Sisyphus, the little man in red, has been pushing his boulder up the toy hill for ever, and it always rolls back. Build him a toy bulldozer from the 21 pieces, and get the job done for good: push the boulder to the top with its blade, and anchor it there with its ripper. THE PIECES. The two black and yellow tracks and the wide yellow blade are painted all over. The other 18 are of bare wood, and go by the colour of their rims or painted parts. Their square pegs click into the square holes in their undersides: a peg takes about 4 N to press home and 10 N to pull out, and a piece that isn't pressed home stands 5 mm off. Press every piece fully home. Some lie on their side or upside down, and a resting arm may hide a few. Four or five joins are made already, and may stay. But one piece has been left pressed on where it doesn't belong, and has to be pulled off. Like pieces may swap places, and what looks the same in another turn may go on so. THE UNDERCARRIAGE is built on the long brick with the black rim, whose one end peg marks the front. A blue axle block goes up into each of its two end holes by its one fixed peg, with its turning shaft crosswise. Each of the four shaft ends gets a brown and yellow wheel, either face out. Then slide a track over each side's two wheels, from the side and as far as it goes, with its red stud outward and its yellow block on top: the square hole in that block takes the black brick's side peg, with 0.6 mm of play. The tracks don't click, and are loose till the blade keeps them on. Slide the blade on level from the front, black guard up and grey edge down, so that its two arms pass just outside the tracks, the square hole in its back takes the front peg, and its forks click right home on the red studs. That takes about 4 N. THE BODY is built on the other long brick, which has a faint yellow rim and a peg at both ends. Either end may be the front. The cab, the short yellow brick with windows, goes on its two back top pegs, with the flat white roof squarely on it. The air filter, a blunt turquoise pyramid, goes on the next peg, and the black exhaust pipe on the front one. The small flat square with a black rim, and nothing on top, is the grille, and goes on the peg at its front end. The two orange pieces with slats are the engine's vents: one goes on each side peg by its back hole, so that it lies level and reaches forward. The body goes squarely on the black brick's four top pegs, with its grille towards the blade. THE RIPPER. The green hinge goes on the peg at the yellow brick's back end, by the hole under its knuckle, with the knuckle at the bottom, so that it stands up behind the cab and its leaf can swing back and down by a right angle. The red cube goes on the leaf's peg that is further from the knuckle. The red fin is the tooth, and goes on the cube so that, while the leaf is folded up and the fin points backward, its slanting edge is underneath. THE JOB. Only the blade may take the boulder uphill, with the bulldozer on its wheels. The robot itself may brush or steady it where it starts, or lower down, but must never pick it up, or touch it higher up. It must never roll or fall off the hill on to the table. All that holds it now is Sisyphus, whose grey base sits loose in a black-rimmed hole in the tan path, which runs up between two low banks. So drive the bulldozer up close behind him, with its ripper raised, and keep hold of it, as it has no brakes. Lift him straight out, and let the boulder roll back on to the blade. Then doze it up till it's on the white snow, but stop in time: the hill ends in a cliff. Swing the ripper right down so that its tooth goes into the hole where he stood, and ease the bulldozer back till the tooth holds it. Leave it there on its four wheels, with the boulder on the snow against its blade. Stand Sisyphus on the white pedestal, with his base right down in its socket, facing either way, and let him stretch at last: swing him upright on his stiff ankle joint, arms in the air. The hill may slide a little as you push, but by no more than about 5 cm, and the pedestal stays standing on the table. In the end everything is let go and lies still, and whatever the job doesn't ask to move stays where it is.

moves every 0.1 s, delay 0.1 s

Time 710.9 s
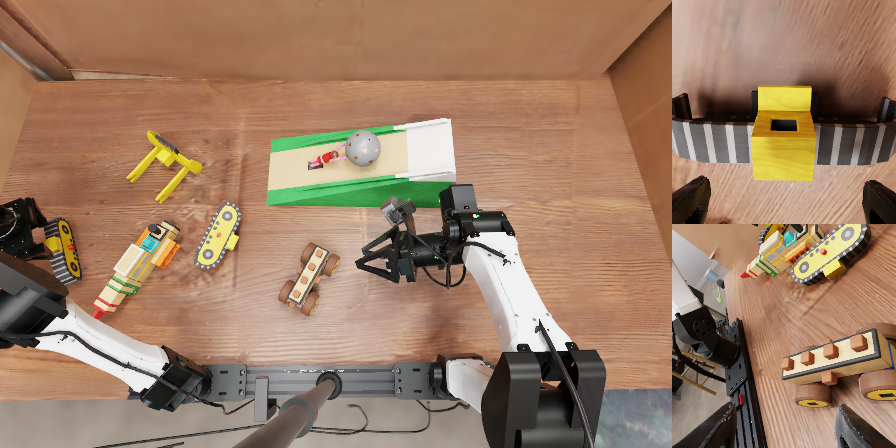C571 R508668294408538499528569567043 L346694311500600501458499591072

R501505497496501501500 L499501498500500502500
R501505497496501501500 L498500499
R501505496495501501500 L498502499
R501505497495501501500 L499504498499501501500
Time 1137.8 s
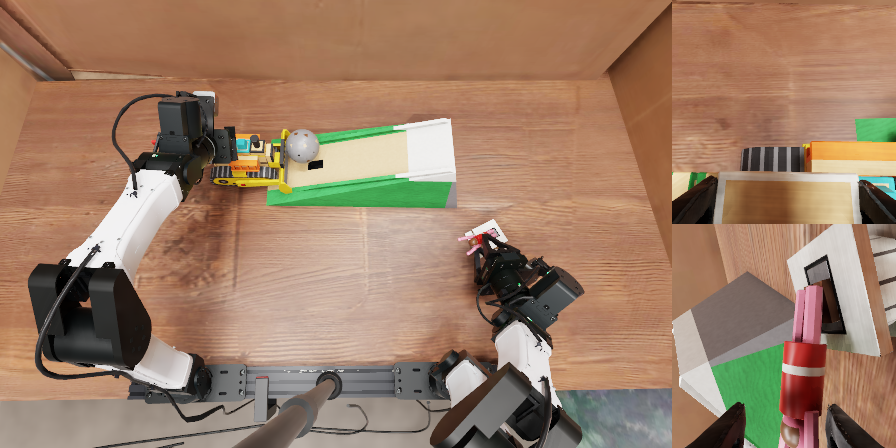C571 R574693310483547587492587452035 L435677365502571570600499498063

R504510503496504502500
R503509505497504501500
R503509507498503501500
R503511506497504502500
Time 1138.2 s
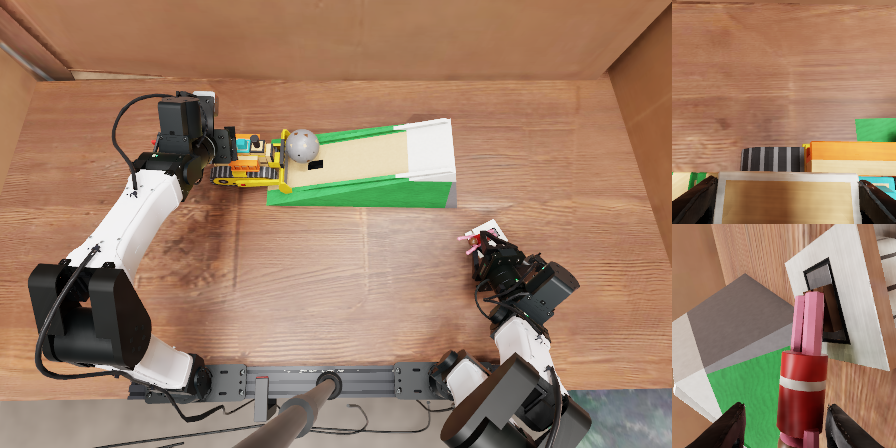C571 R574694312483547587492587451035 L435677365502571570600499498063

R503509503497504502500
R503508500497504502500
R504506499497504501500
R504506499497503501500
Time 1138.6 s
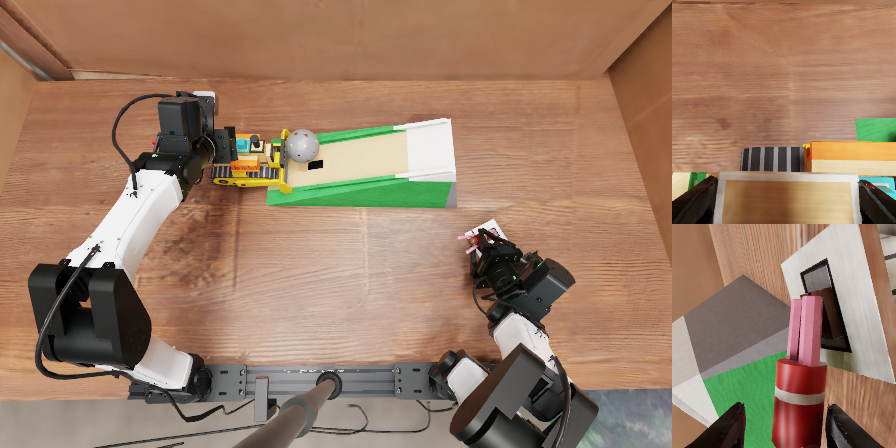C571 R573695314484547587490587451035 L435677365502571570600499498063

R504505499497503501500
R504505499498503501500
R504505500498503500500
R504505499498503501500
R504505499497503501500
R504505499497502501500
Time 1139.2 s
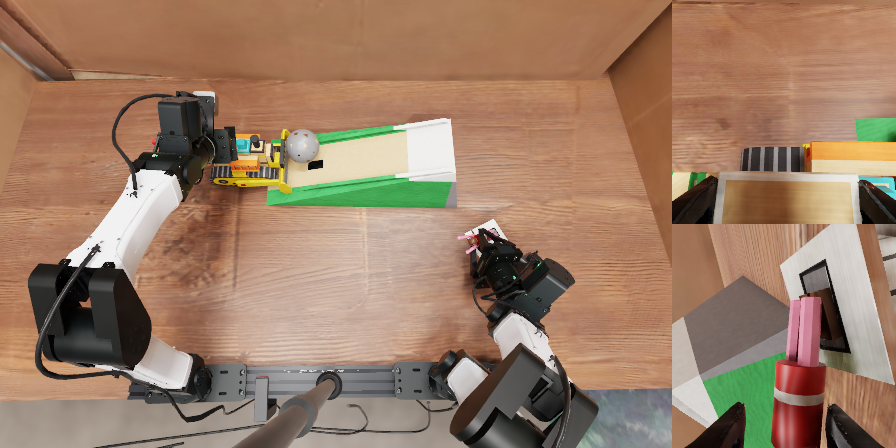C571 R574695314484547587490587451035 L435677365502571570600499498063

R504505499498502500500
R504504500498502500500
R504504500498502500500
R505504500498502500500
R506506501497503500500
R507509502497504500500
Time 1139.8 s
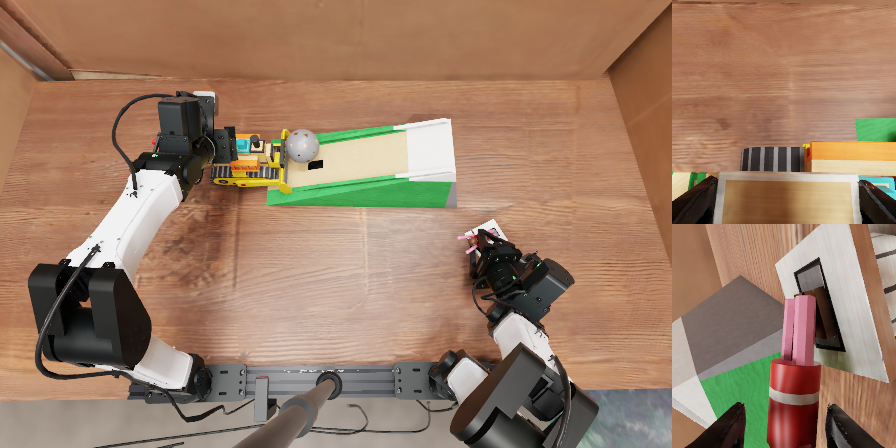C571 R573696314483548586489586450035 L435677365502571570600499498063

R507507502497504499500
R506506502497504500500
R504502501499503500500
R503500500500502500500
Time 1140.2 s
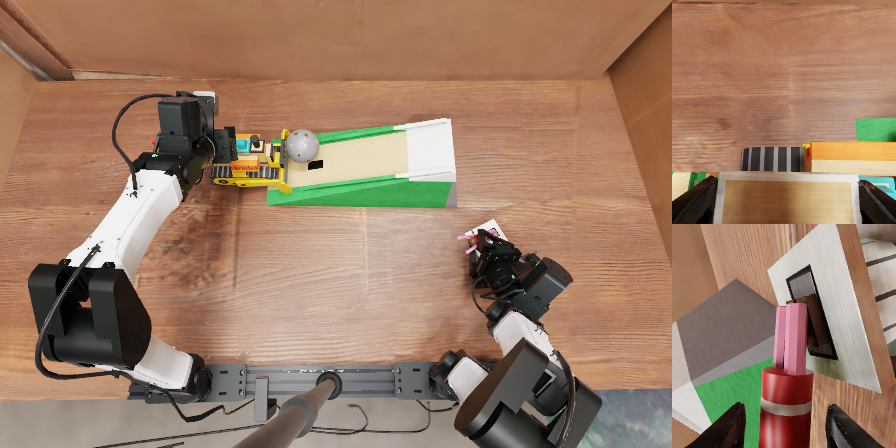C571 R574697314484549586489586450035 L435677365502571570600499498063

R503500500
R502501499
R503500500
R503500500
R503500500
R503500500
R503500500
R503500500
R503500500
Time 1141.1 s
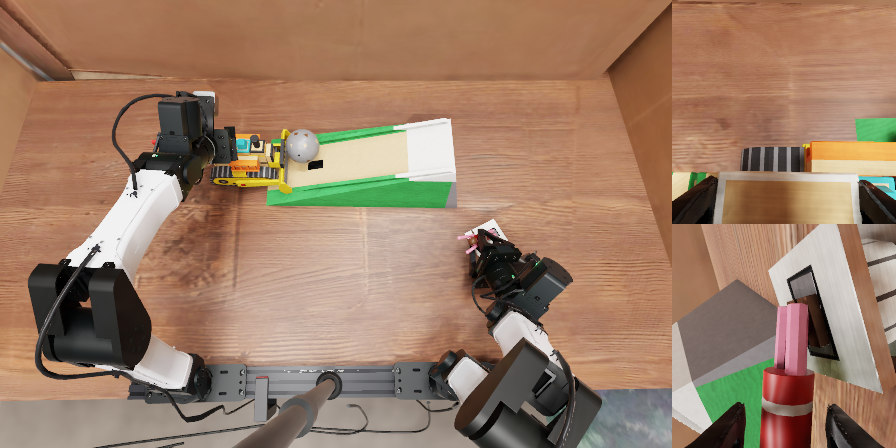C571 R574697314484548586489586450035 L435677365502571570600499498063

R502500500
R502500500
hold
hold
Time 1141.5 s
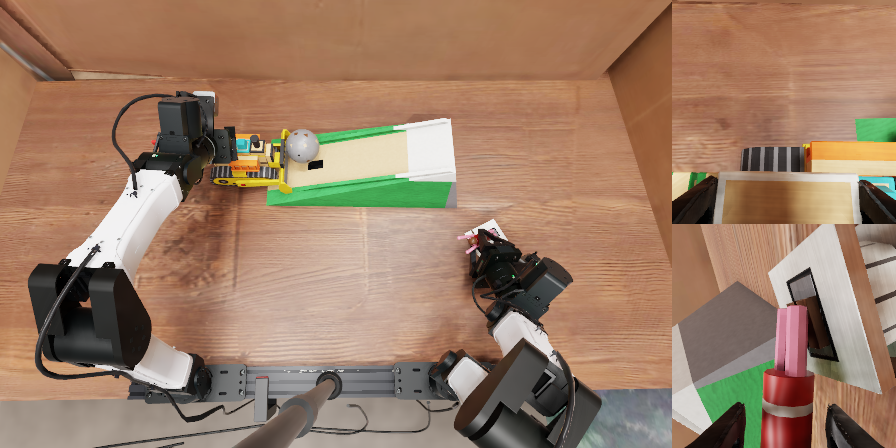C571 R574697314485549586488586450035 L435677365502571570600499498063

hold
R501500500500500500464
R501500500500500500464
R501500500500500500479
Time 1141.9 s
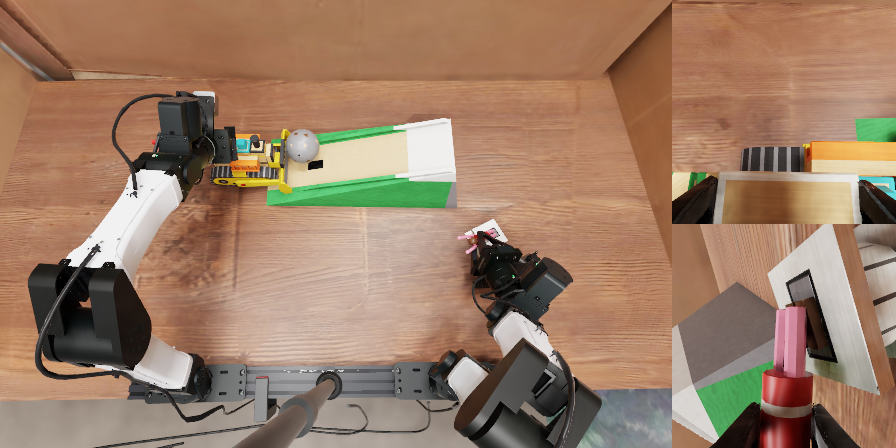C571 R574697314485549586488586450021 L435677365502571570600499498063

R501500500500500500479
R501500500500500500479
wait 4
R500499500499500502490
R501499500498500504490
R502497501496500508490
R503495502494500512490
R503494502493500516490
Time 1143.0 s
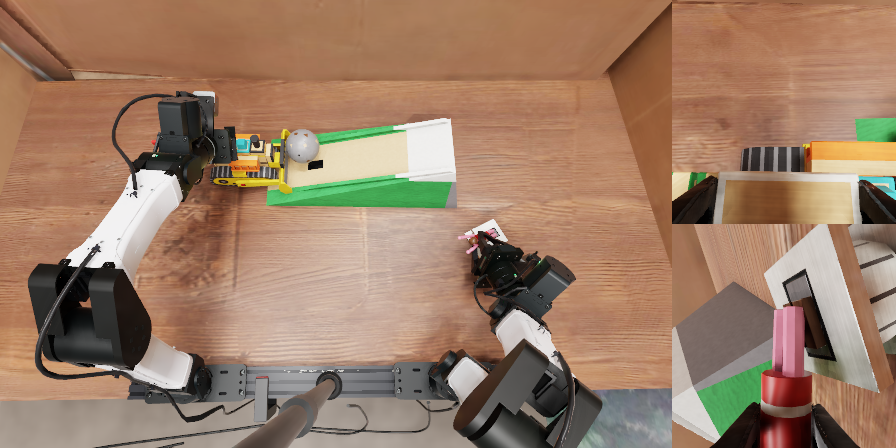C571 R574697314483551584485583447021 L435677365502571570600499498063

R503493502492500519490
R504493503491500521490
R505492504491500522490
R506492504491501522490
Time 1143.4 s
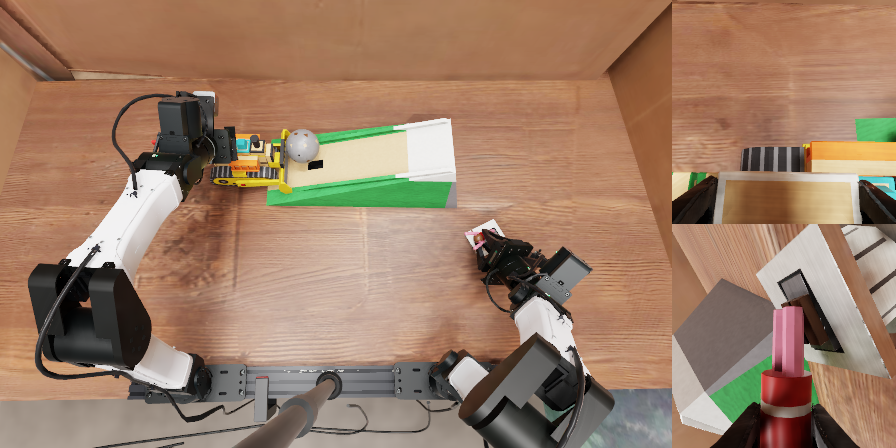C571 R575694314473555579471574439021 L435677365502571570600499498063

R506493504490501522490
R506493505490501522490
R507494505490501522490
R507495505491500522490
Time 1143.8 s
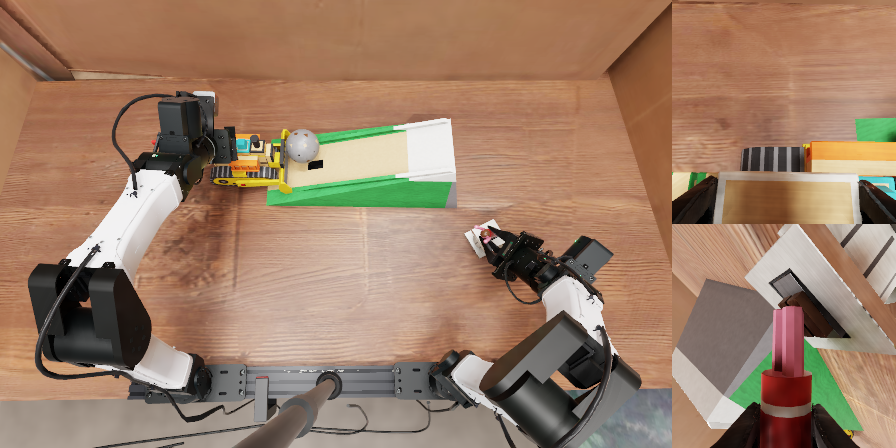C571 R577692315460556572455556431021 L435677365502571570600499498063

R508496505491500522490
R508497505491500521490
R508497505491500520490
R508498505491500520490
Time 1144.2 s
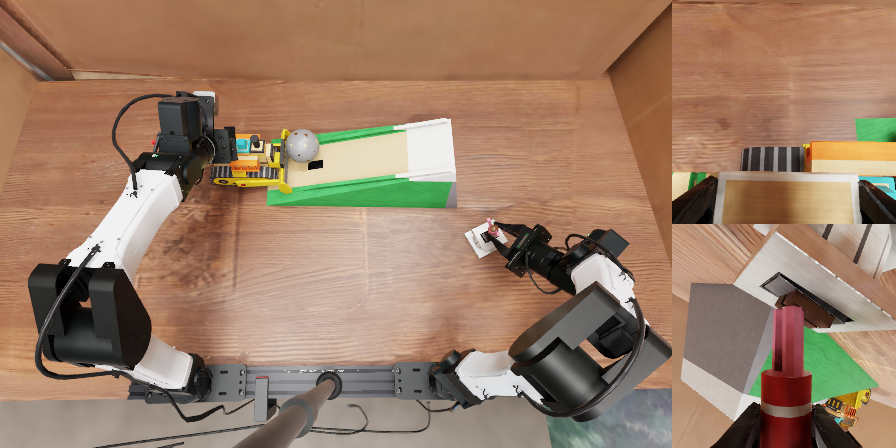C571 R579690316446553566443535426021 L435677365502571570600499498063

R508499505491500520490
R509500505492500520490
R509500505493500519490
R509501506494500516490
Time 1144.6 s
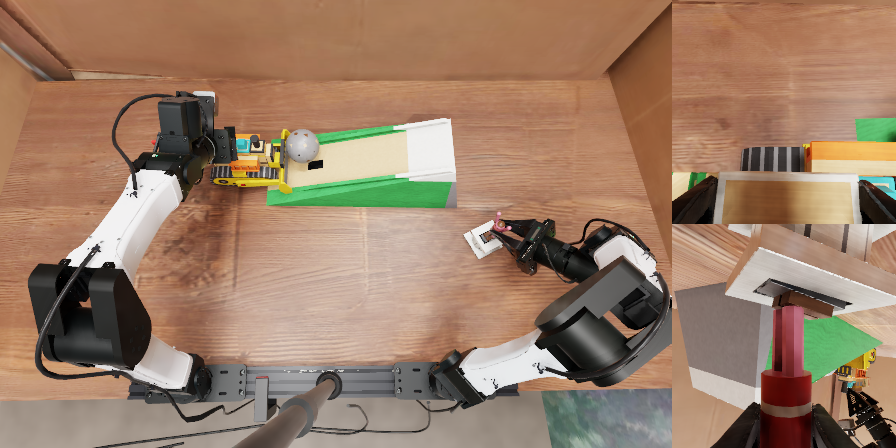C571 R581689317434546559438511423021 L435677365502571570600499498063

R508502506495500514490
R507502505495500512490
R507503505496501511490
R506503504498501507490
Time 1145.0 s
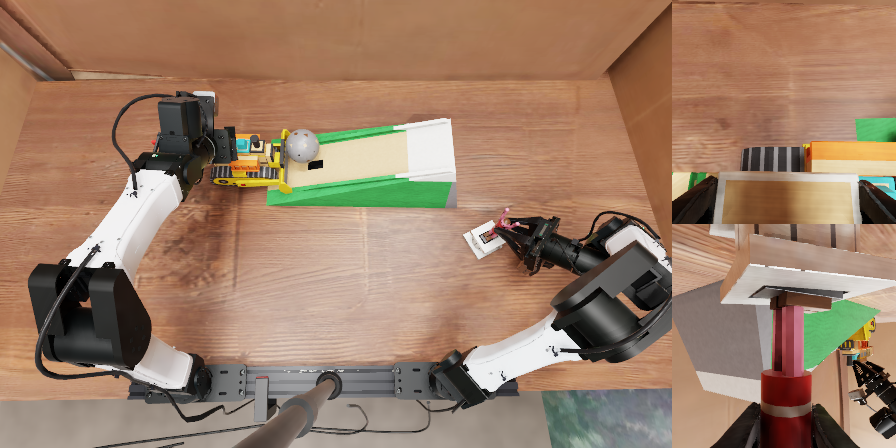C571 R583689318427539556437494422021 L435677365502571570600499498063

R504503503500501504490
R502502502502501498490
R500502501505501494490
R499501500504501495490
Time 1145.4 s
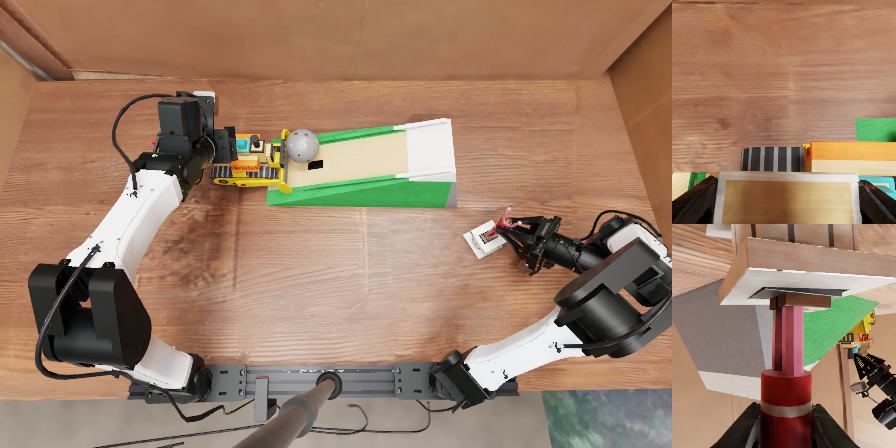C571 R583689319426538556437493422021 L435677365502571570600499498063

R498500499501500497490
hold
hold
R500500499500500499523
R500501499500500499523
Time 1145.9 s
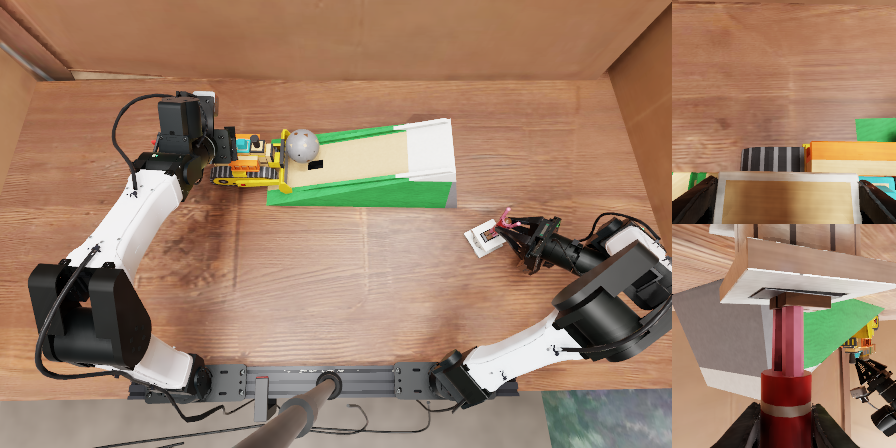C571 R583689319428538558437497423022 L435677365502571570600499498063

R504498500500500498518
R507494501501500498500
R510491499
R514489498502500498500
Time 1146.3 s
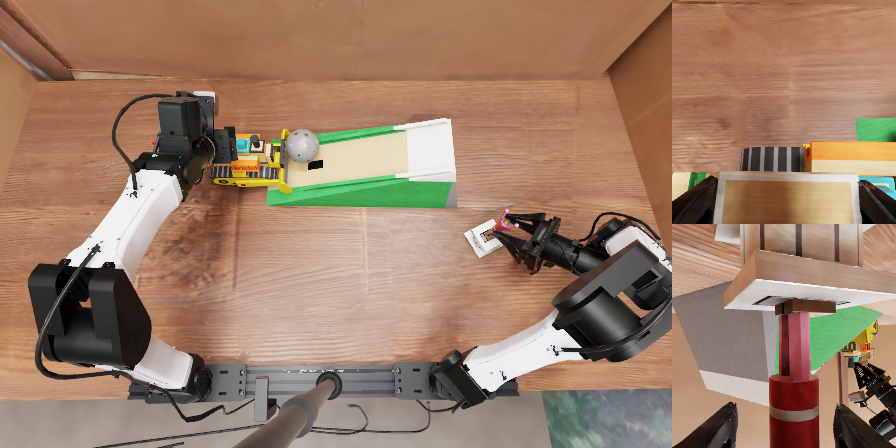C571 R584689318428540557437498422042 L435677365502571570600499498063

R518490496503501497500
R519492494503500497500
R518493493503500498500
R518495493503499498500
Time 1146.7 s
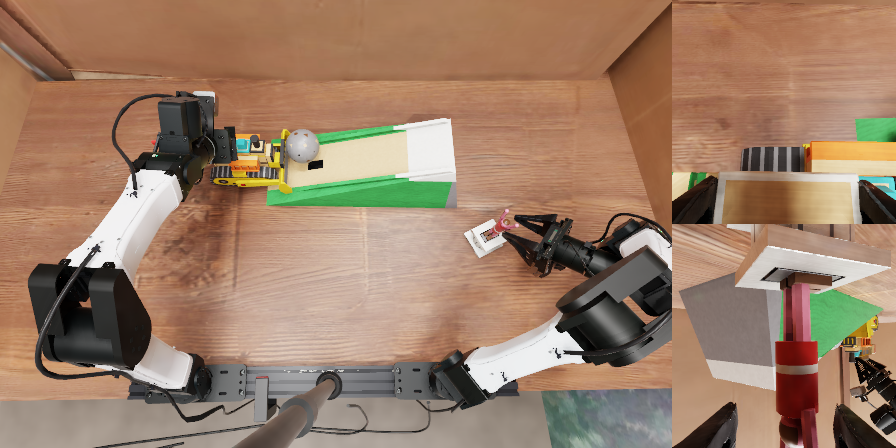C571 R587685316429540558436498423042 L435677365502571570600499498063

R514500496
R512501497
R510500497
R509500497
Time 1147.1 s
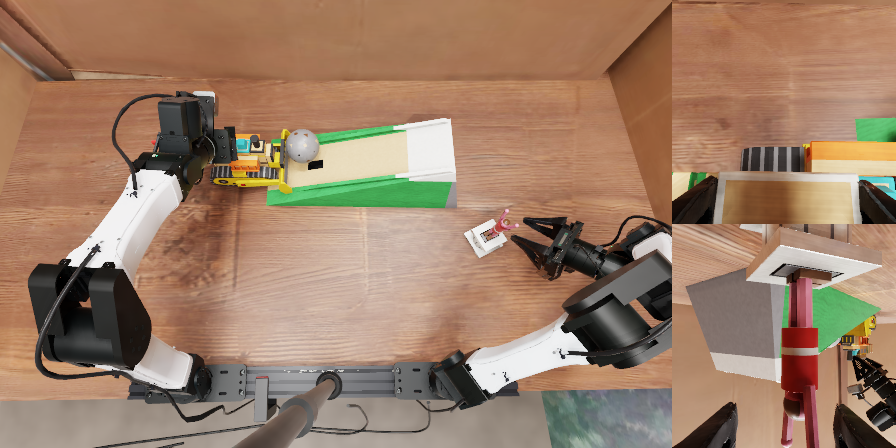C571 R590684314429540558437500423042 L435677365502571570600499498063

R509501498
R508501499
R505503498500500502500
R502505497499500503500
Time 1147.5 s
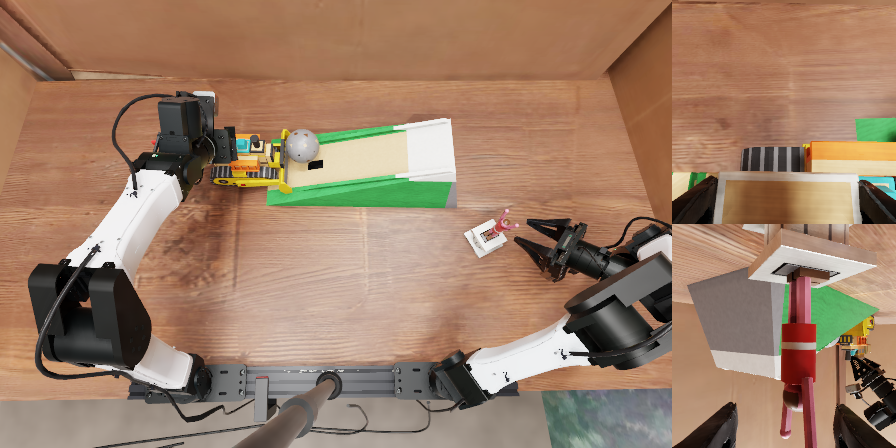C571 R592683313429540558437501422042 L435677365502571570600499498063

R500506497498501503500
R500505497498501503500
R500505497498501503500
R500505498499501503500
R500504498499501503500
R500504498499501503500
R500504498499501503500
R500504498499501503500
R500504498499501503500
R500504498499501503500
R500504498499501503500
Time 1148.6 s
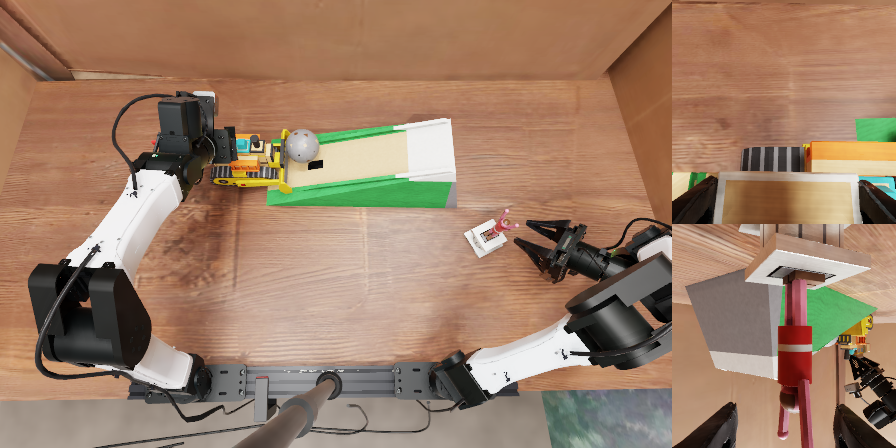C571 R592684313429540558437500422042 L435677365502571570600499498063

R500503499
hold
hold
hold
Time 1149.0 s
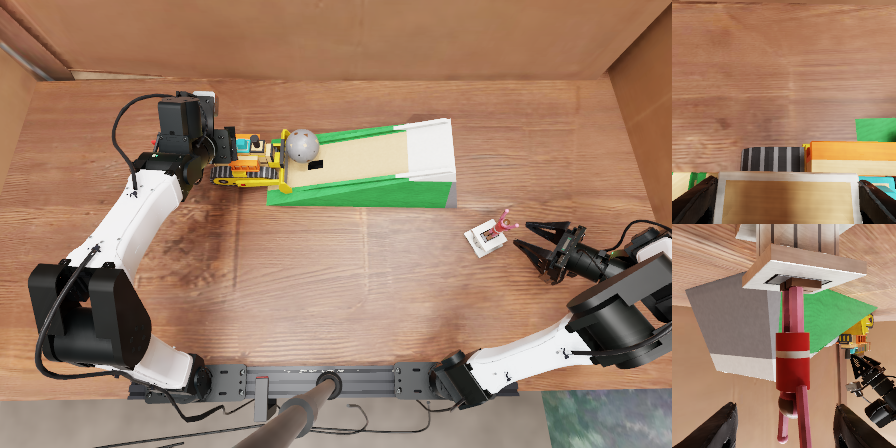C571 R592685312428539558437498423042 L435677365502571570600499498063

L506504498499501498490
L511509496497501496490
L521508496497502491490
L530506496497504487490
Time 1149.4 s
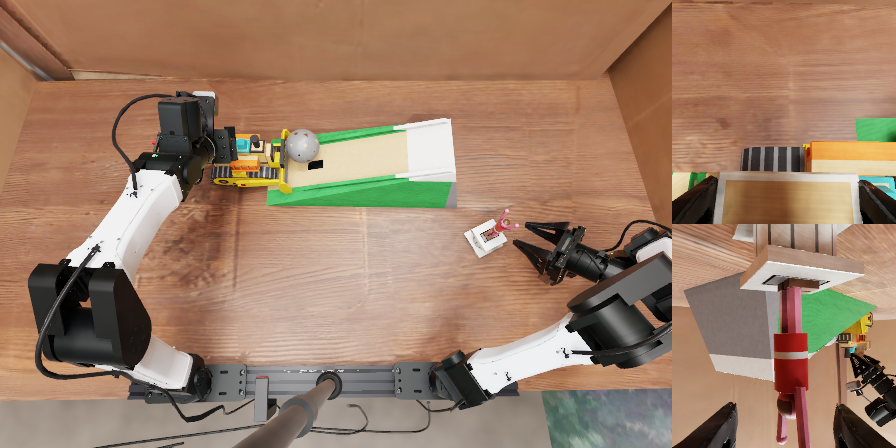C571 R591685312428539557437498422042 L435677365502571570600499498063

L538504496498504483490
L546503496498505478490
L554501496498506474490
L559500496499508471490
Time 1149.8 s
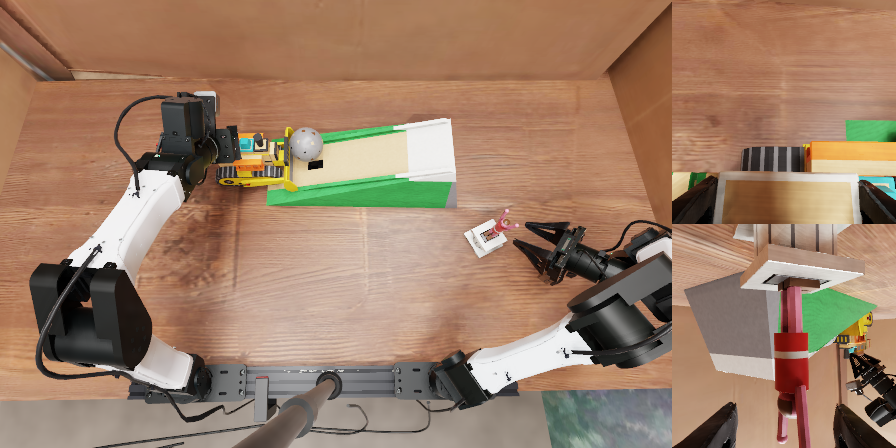C571 R591685312428538558437498423042 L438677365505571570600493500063

L563498496499509471490
L565497495499511471490
L568493494499511478490
L569489494499510482490
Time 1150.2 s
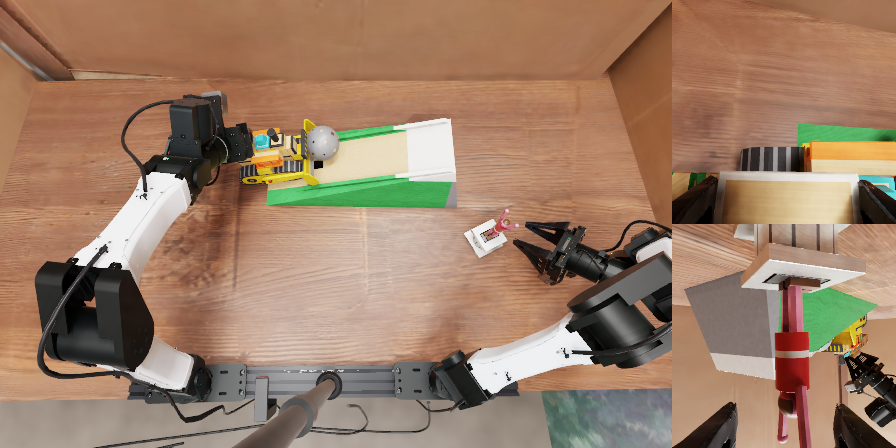C571 R591685312428538558437498423042 L447676365517568571597476500063

L567486495499509486490
L564484496499509489490
L562482497499508491490
L559482498499506492490
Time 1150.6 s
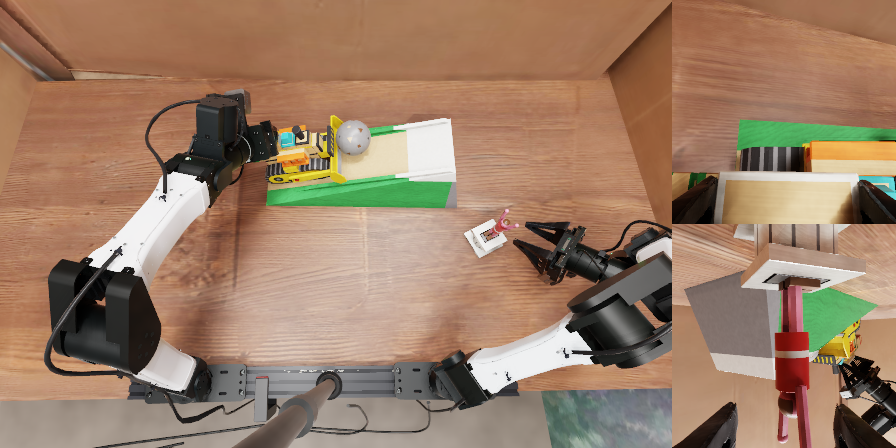C571 R591685312428538558437498423042 L461673364525566571595468497063

L558482498500505492490
L558481498500505492490
L559481498500505492490
L558481498500504492490
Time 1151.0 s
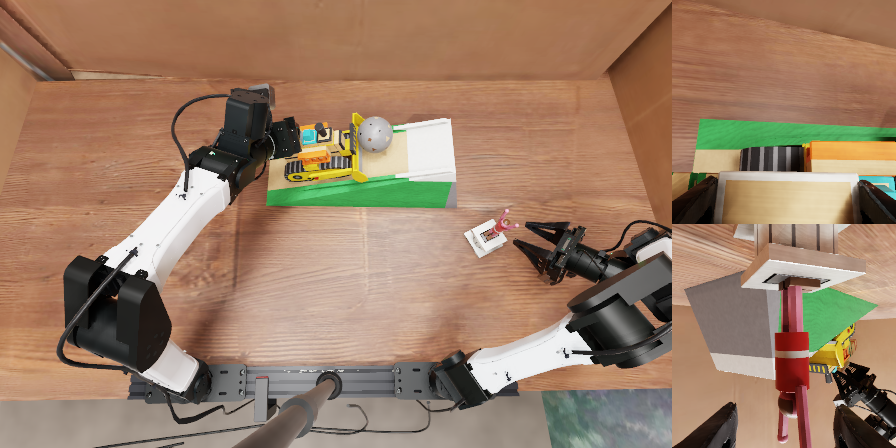C571 R591685312428538558437498423042 L473670364526566570595468495063

L558481498500504492490
L558481498500504492490
L557481498500504491490
L557480498500503491490
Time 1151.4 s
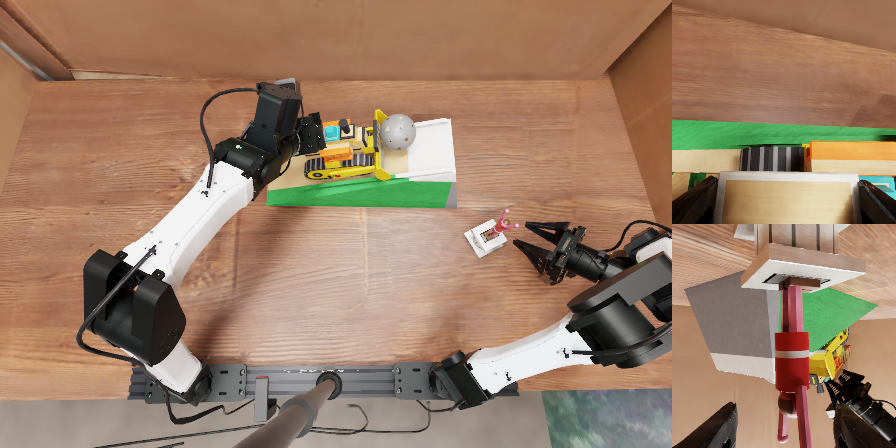C571 R591685312428538558437498423042 L485666363527566570595468494063

L557481498500503491490
L558480498500502491490
L555481497500502491490
L552482497500502491490
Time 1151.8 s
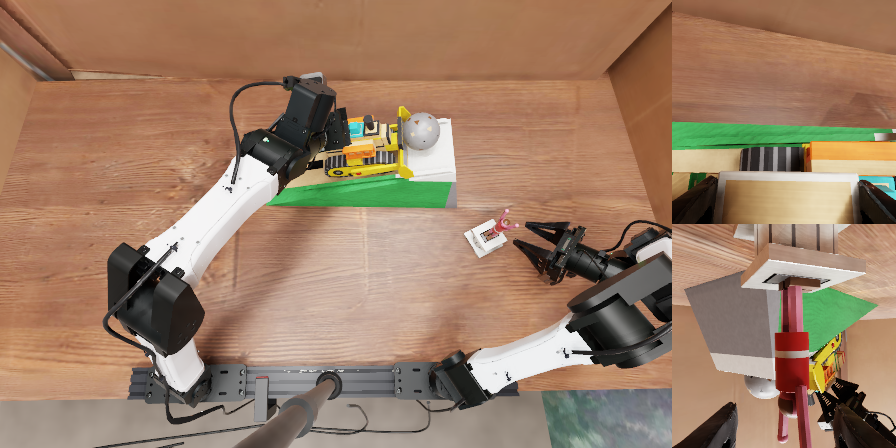C571 R591685312428538558437498423042 L497662363527566570595468493063

L544485498500502491490
L539486498500502491490
L531484500501501490490
L526482502503501490490
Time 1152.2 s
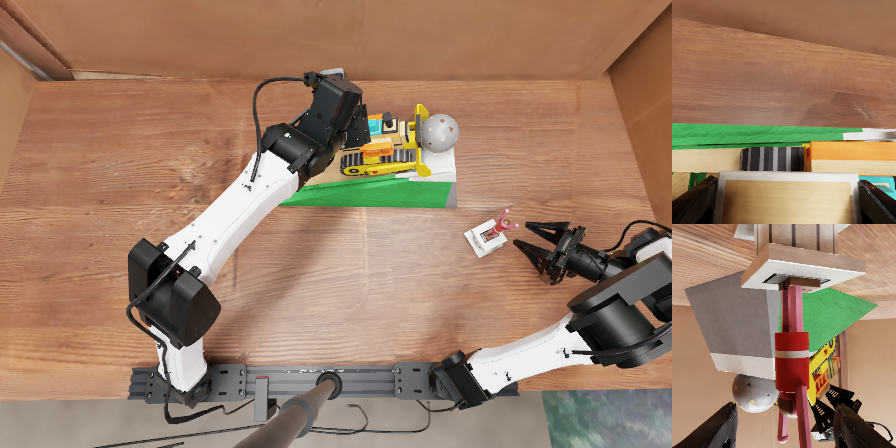C571 R591685312428538558437498423042 L504659362528566570595468493063

L522483502502501490490
L521483501502501490490
L515487502501499492490
L510491502501498494490
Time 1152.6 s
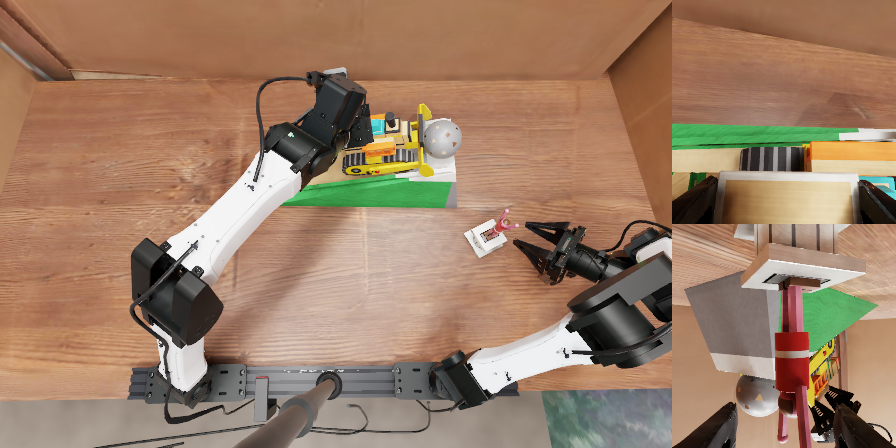C571 R591685312428538558437498423042 L505659362528566570595468493063

L507493503500497495490
L505495503500497496490
L504496503500497497490
L502498504500497498490
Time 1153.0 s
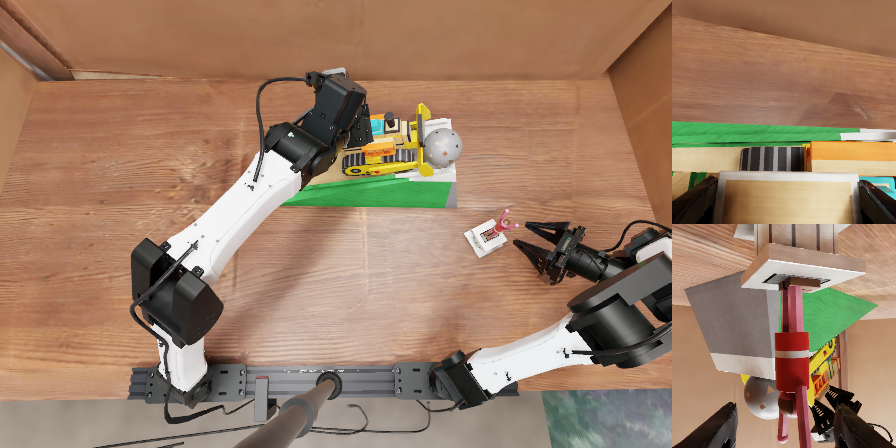C571 R591685312428538558437498423042 L505659362527567570595468494063

L500500504499497499490
L499501504499497500490
L498502505499497500490
L500502505
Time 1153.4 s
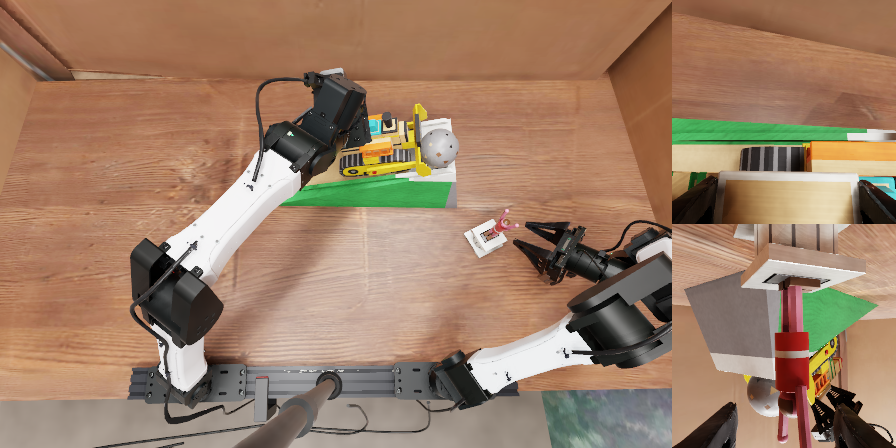C571 R591685312428538558437498423042 L503659362524568569595470497063

L503502505
L503502505
L503502505
L503502505
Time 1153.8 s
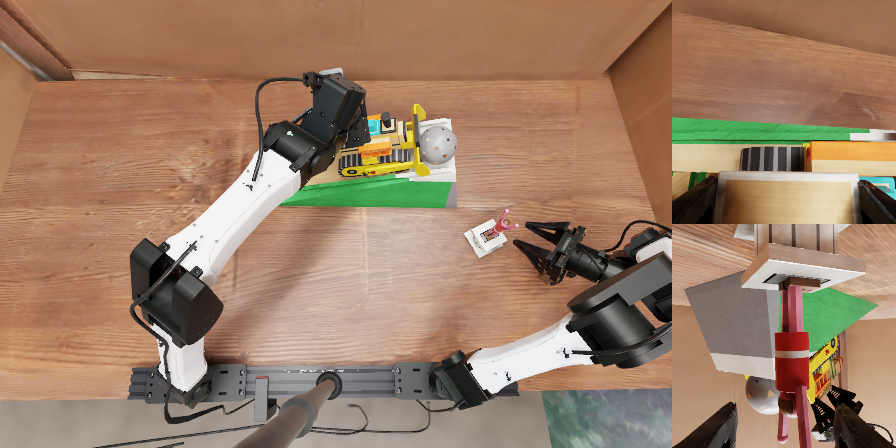C571 R591685312428538558437498423042 L503659362524568569595470497063

L504502505
L504502505
L503502505
L503502504
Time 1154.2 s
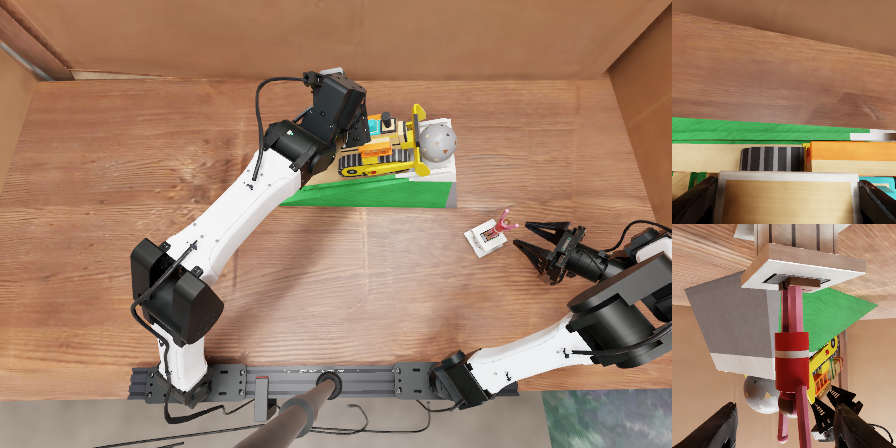C571 R591685312428538558437498423042 L503659362524568569595470497063

L503502504
L503502504
L502502504
L503502504
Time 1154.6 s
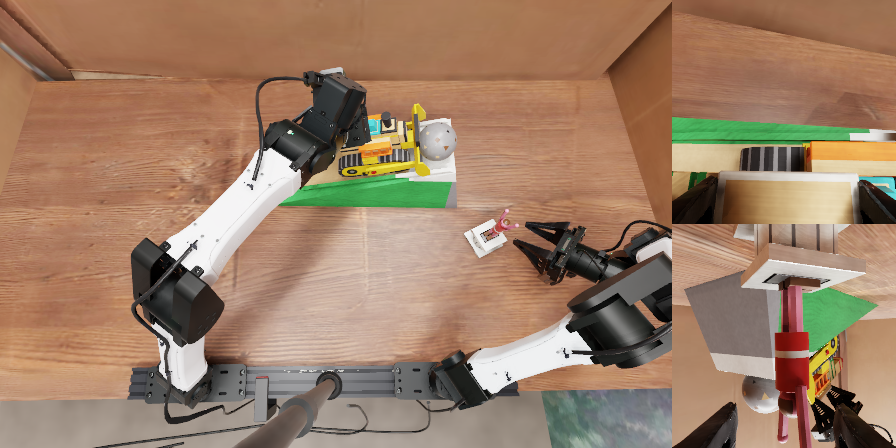C571 R591685312428538558437498423042 L503659362524568569595470497063

L503502504
L503502504
L502502504
L502502504
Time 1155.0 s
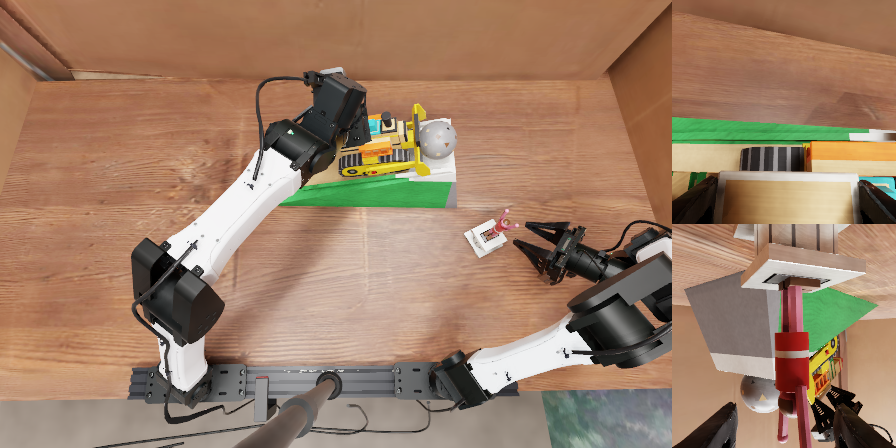C571 R591685312428538558437498423042 L503659362524568569595470497063

L502502504
L502502504
L502503503
L502502503
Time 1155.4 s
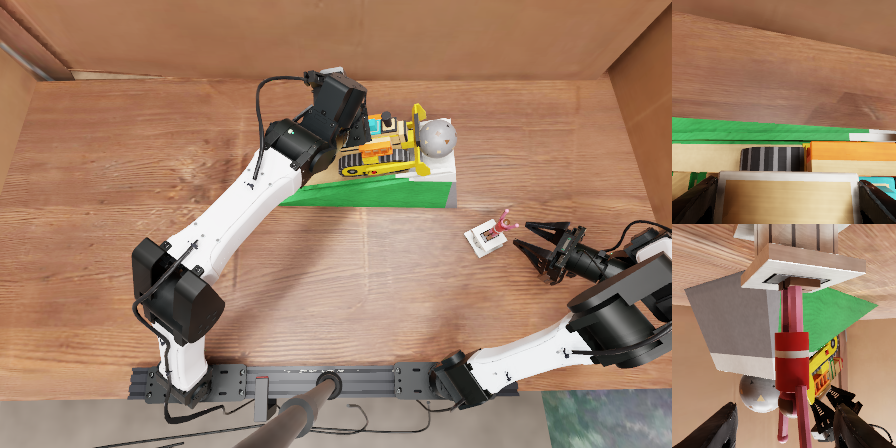C571 R591685312428538558437498423042 L503659362524568569595470497063

L502502503
L502502504
L502502504
L502503504
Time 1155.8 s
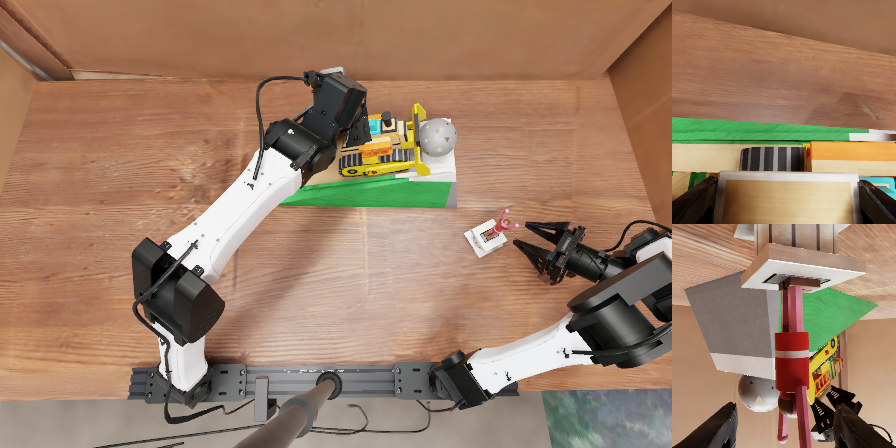C571 R591685312428538558437498423042 L503659362524568569595470497063

L502503503
L502503503
L502503503
L502503503
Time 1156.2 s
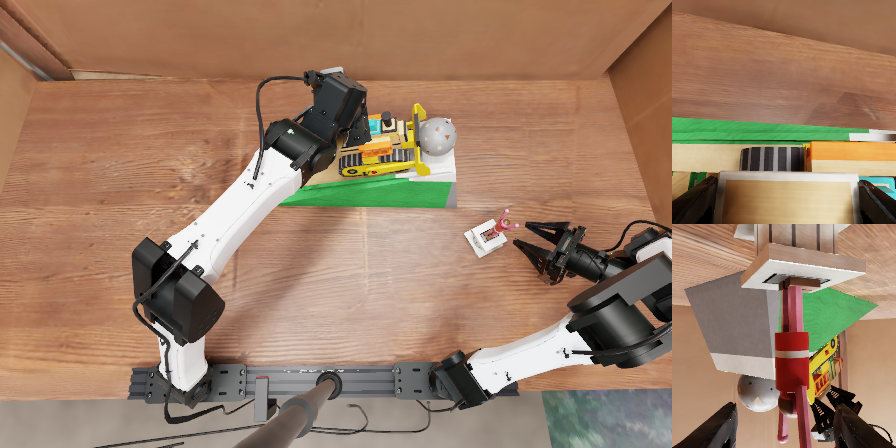C571 R591685312428538558437498423042 L503659362524568569595470497063

L502503503
L501502503
L501503503
L502503503
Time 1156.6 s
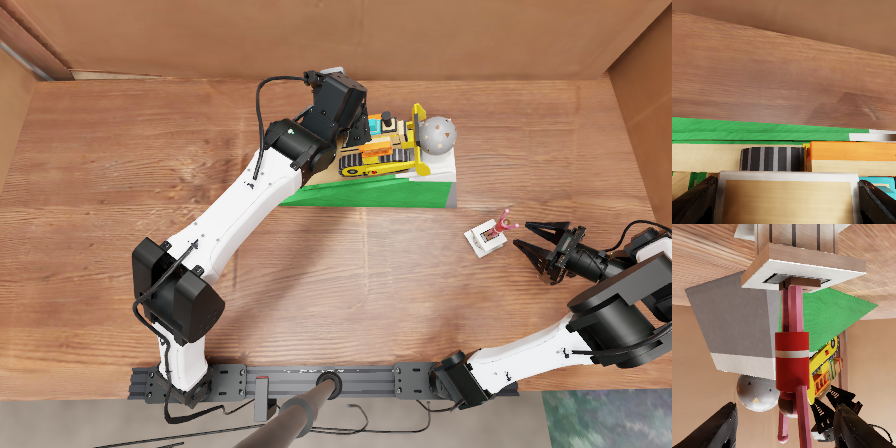C571 R592685312428538558437498423042 L503659362524568569595470497063

L502503503
L502503503
L502503503
L502503503
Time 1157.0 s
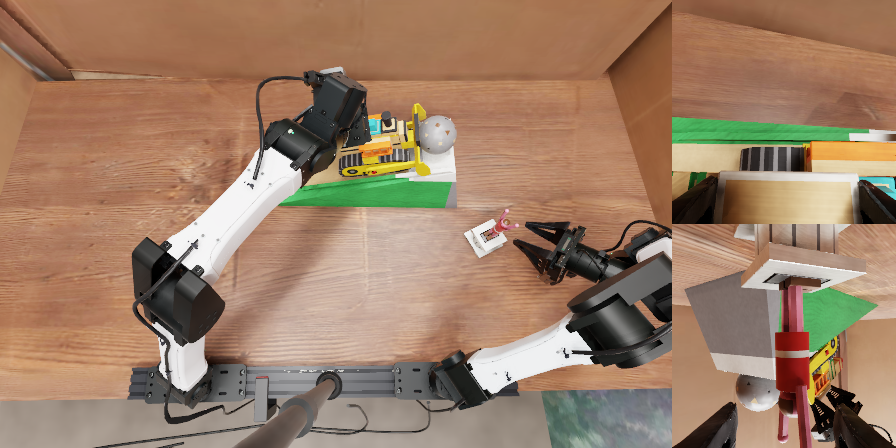C571 R592685312428538558437498423042 L503659362524568569595470497063

L501502503
L501502503
L501502503
L502503503
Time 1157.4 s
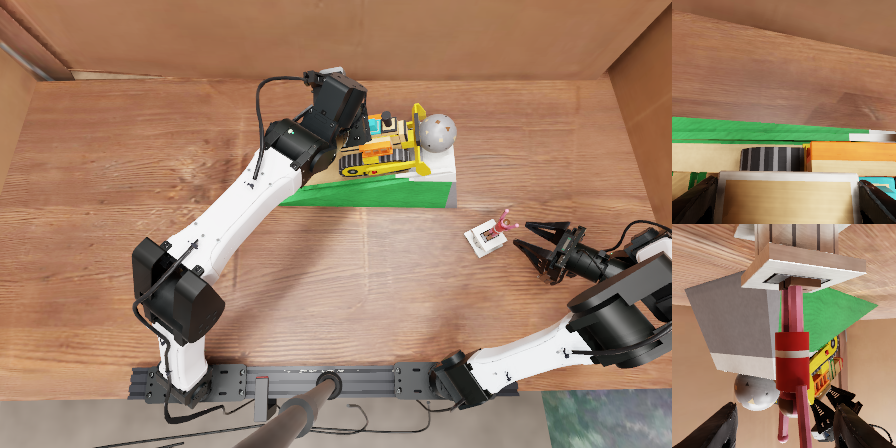C571 R592685312428538558437498423042 L503659362524568569595470498063

L502502503
L502502503
L502502503
L501502503
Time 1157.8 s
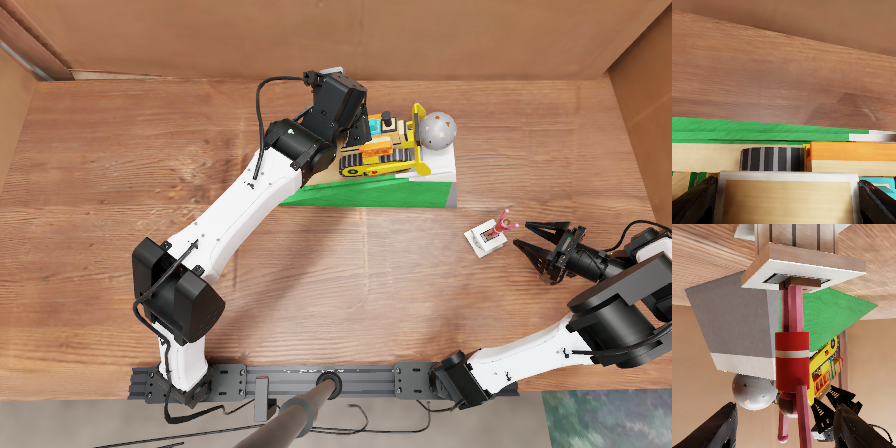C571 R592685312428538558437498423042 L503659362524568569595469498063

L501502503
L501503503
L502503503
L502503503
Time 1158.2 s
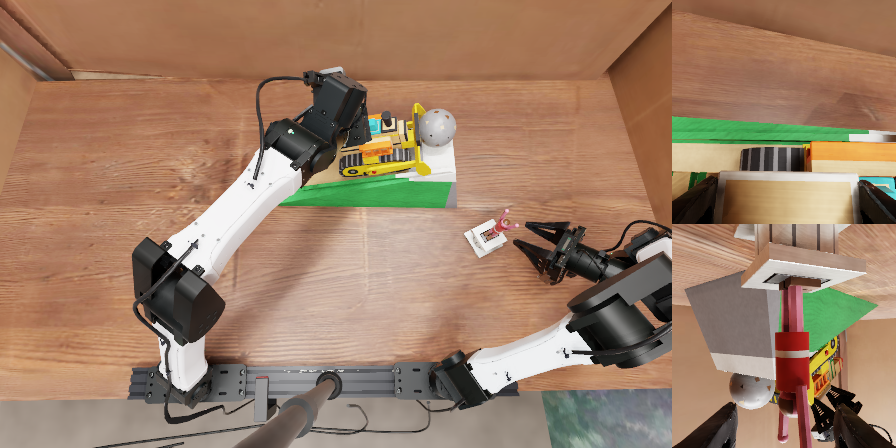C571 R592685312428538558437498423042 L503659362524568569595469498063

L502502503
L501502503
L501502503
L501502503
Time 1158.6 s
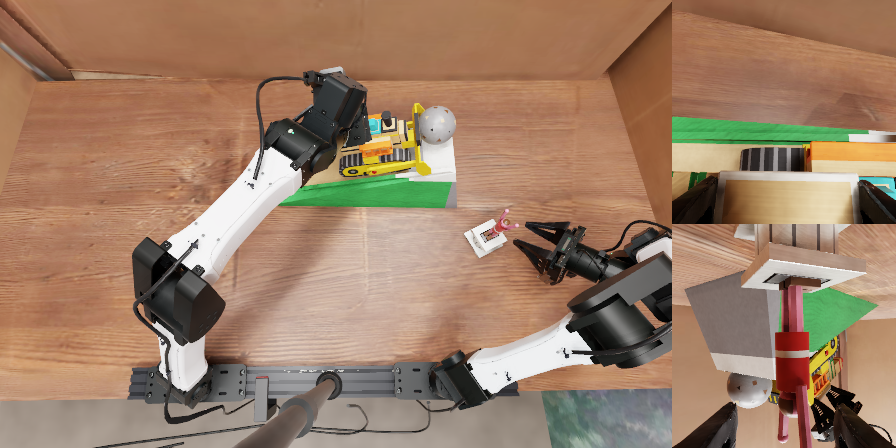C571 R592685312428538558437498423042 L503659362524568569595469498063

R504497502502499497493 L501501501
R507493504504499494493 L501500500
R509491505507499491500 L500500500
R509490504509498490500
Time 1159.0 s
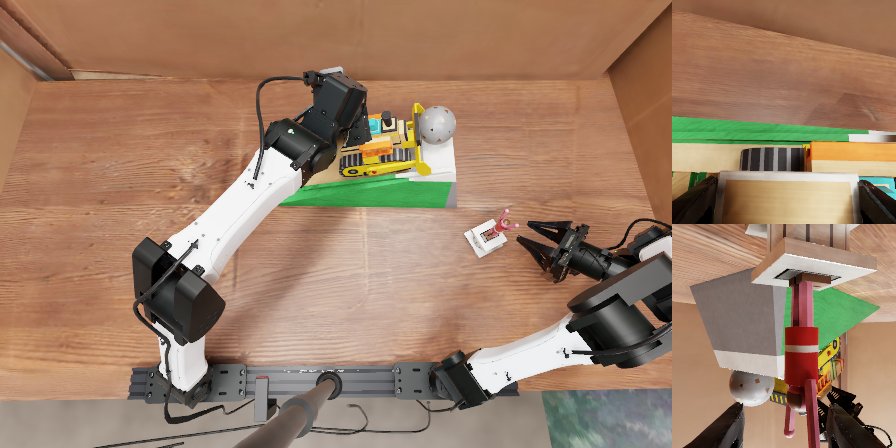C571 R593684313429539558437501423036 L503659362524568569595469498063

R510489503511498488500
R511488504513498486500
R511488504514497484500
R512485505515497483500
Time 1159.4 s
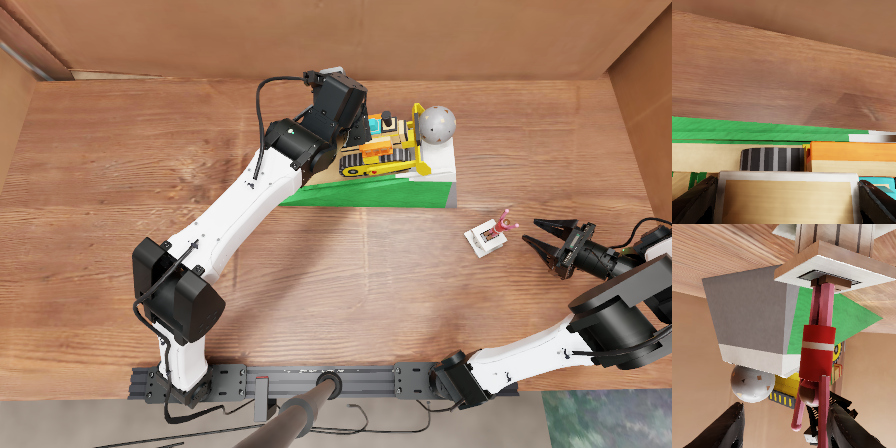C571 R596683314431540560438511422036 L503659362524568569595469498063

R513482505516497481500
R513480505517497480500
R513479505518496480500
R514478505519496479500
